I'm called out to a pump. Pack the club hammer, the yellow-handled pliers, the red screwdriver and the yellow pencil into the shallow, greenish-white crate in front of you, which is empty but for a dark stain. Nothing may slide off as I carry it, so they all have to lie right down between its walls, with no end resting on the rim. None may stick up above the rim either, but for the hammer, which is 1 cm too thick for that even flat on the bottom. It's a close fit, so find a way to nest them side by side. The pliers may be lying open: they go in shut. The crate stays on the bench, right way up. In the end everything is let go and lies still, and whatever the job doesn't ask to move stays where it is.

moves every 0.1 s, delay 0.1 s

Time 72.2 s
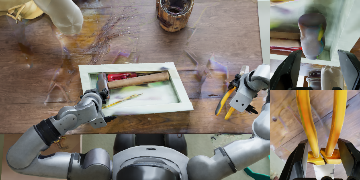C582 R578697269495599490417501555040e575639238 L458691268495591540402503481049e426636222

R488488500500504501490 L491498501498501500500
R486490500499504501490 L491498500498501500500
R485491500499505501490 L491498500498501499500
R485491500500505501490 L491499500498501499500
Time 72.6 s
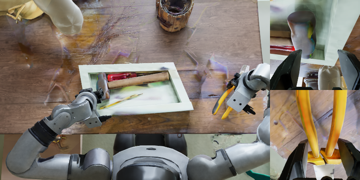C582 R574693269494599490420501559040e576636235 L454690268495592538402503481049e425637220

R483492500500505501490 L492499501
R482493501500505501490 L492498501498501500500
R482494501500504500490 L491498501
R482494501500504500490 L491498500498500499500
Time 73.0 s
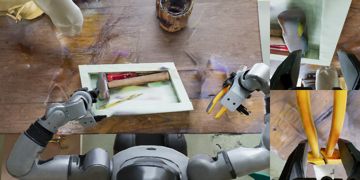C582 R569690269494599491423501564040e576634233 L451690268495593536402502482049e425638218

R482494501500505501490 L491498500
R482495501500505501490 L492498501498501499500
R482495501500505501490 L492498501
R481495501500504501490 L491498501498501500500
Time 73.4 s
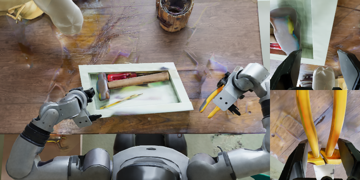C582 R564689269493599491428502569040e577632232 L447690268496594534402503481049e425639217

R481495501500504501490 L491498501
R481495502500504501490 L491498501498500500500
R480495502501505501490 L491497501
R481495502501504500490 L491497501
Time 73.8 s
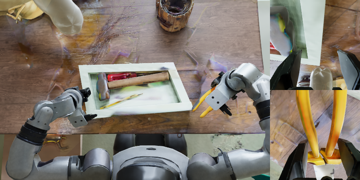C582 R559688268493599490432502573040e576631231 L443689268496595532402502481049e425639217

R480495501501504500490 L491497501499501499500
R480496502501504501490 L490498501
R480496502501504501490 L490498502498501500500
R480496502501504501490 L490497502
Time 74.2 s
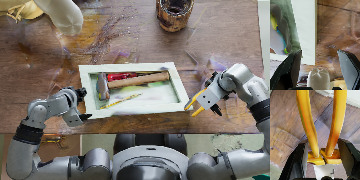C582 R553687268492599491436502577040e576630232 L441689268498595530402504481049e425639217

R480496502501504501490 L490497502
R480497501501504501490 L490497501499501500500
R480497502501504500490 L490497501
R480497502501504500490 L490497502498500500500
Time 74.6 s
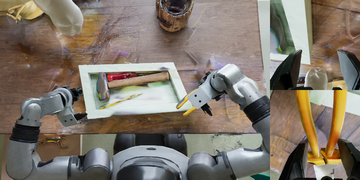C582 R547687268492599492441502581040e574629233 L437688268498596528402504481049e425639217

R481497502501504500490 L490497502
R481497501501504501490 L490497502498501501500
R480497502501504501490 L490497501
R481497502501504501490 L490497501498501501500
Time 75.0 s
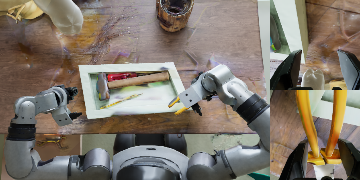C582 R542686268491599492445502584040e573628236 L434687268498597526402503481049e425638218

R481497502501504500490 L490496501
R481497501501505500490 L491495502498501500500
R481497501502504500490 L491495502
R482498501502504501490 L494496502
